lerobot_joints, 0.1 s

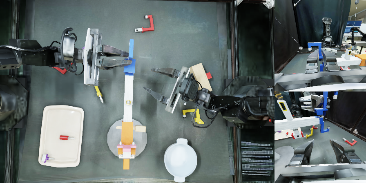R joints 2 5 63 29 -61 -11, 75 -75 118, 38 91 -18, 92 -39 1, 57. L joints 27 10 44 31 -72 -18, 117 -2 228, -6 -98 21, -100 6 1, 9. Camera -3 -2 699, 7 -5 -100, 0 -100 5
{"right_j1.pos": 2.1, "right_j2.pos": 5.4, "right_j3.pos": 63.1, "right_j4.pos": 29.5, "right_j5.pos": -61.2, "right_j6.pos": -10.8, "right_grip.pos": 83, "left_j1.pos": 27.0, "left_j2.pos": 10.0, "left_j3.pos": 43.8, "left_j4.pos": 31.3, "left_j5.pos": -72.1, "left_j6.pos": -18.4, "left_grip.pos": 13}

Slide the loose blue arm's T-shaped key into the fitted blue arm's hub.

{"right_j1.pos": 2.1, "right_j2.pos": 5.4, "right_j3.pos": 63.1, "right_j4.pos": 29.5, "right_j5.pos": -61.2, "right_j6.pos": -10.8, "right_grip.pos": 84, "left_j1.pos": 26.4, "left_j2.pos": 10.2, "left_j3.pos": 43.9, "left_j4.pos": 31.1, "left_j5.pos": -72.3, "left_j6.pos": -17.5, "left_grip.pos": 0}
